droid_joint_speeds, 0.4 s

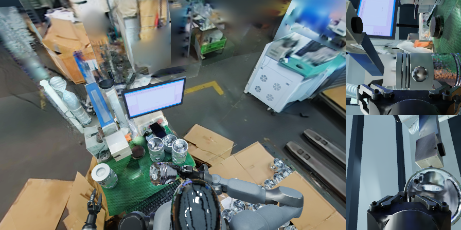R joints -9 33 -59 126 153 -21 -38, 273 86 396, 9 87 48, -24 49 -84, 9. L joints 137 -72 -70 -107 52 -26 -44, 188 517 166, 100 8 0, 0 0 -100, 103. Camera -58 54 1234, 63 4 -78, 6 -100 0

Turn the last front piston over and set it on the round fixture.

[-0.18, -0.23, 0.05, 0.09, 0.02, -0.05, -0.51, 1.00, 0.00, 0.00, 0.00, 0.00, 0.00, 0.00, 0.00, 0.00]
